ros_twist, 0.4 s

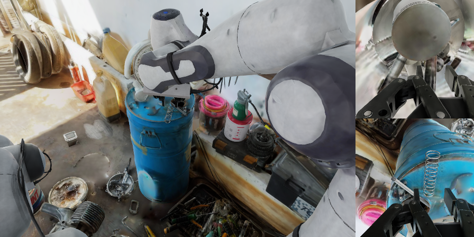R 573 -5 606, 20 -4 -98, 15 99 -1, 40. L 539 731 96, 13 26 -96, -64 76 12, 38. Camera -110 5 1150, 74 -4 -67, -3 -100 2

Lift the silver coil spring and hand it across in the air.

right_twist: {linear: {x: 0.000, y: 0.002, z: -0.050}, angular: {x: 0.00, y: 0.00, z: 0.00}}
right_gripper: {position: 0.040}
left_twist: {linear: {x: 0.001, y: 0.001, z: -0.001}, angular: {x: 0.00, y: -0.01, z: 0.00}}
left_gripper: {position: 0.037}
